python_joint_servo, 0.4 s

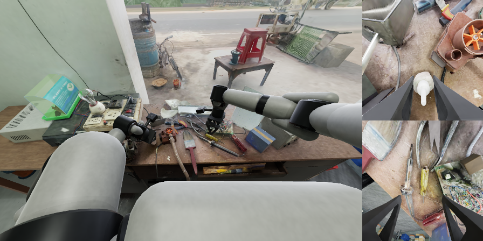R joints -51 21 -60 -78 -4 72 -69, 509 -114 77, -18 5 -98, 85 -49 -18, 73. L joints 7 46 -4 -129 31 71 -10, 471 221 49, 41 -22 -89, -45 -89 2, 32. Torso joints 678. Base. Camera 64 58 606, 69 1 -72, 1 -100 0
right.servo_j([-0.885, 0.368, -1.044, -1.363, -0.075, 1.249, -1.198])
right.gripper.move(0.073)
left.servo_j([0.119, 0.806, -0.074, -2.257, 0.538, 1.235, -0.182])
left.gripper.move(0.032)
torso.move(0.678)
base.move(0.000, 0.000, 0.000)

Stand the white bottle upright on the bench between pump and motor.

right.servo_j([-0.880, 0.365, -1.037, -1.359, -0.074, 1.257, -1.193])
right.gripper.move(0.074)
left.servo_j([0.116, 0.818, -0.082, -2.253, 0.560, 1.223, -0.150])
left.gripper.move(0.027)
